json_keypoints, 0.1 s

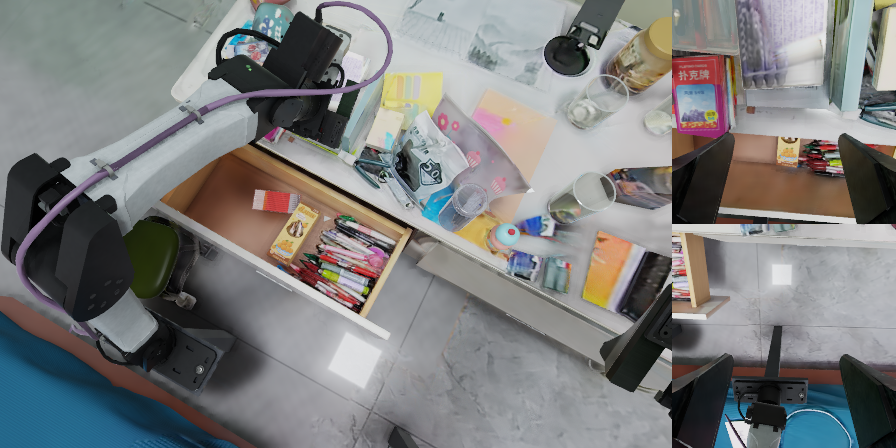R 275 -302 568, 45 2 -89, 2 -100 -1, 87. L 439 199 375, 53 4 -85, 5 -100 -1, 86. Camera 153 -3 1028, 22 12 -97, 47 -88 0
{"right": {"points": [220.9, -304.3, 675.4, 274.0, -248.7, 568.9, 276.0, -355.6, 567.8]}, "left": {"points": [375.7, 194.1, 476.4, 442.3, 145.9, 374.0, 436.5, 252.2, 375.6]}}

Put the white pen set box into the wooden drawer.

{"right": {"points": [220.8, -304.3, 675.4, 273.9, -248.6, 569.0, 276.0, -355.6, 567.8]}, "left": {"points": [403.7, 197.6, 483.9, 466.7, 147.9, 379.9, 461.2, 254.7, 380.5]}}
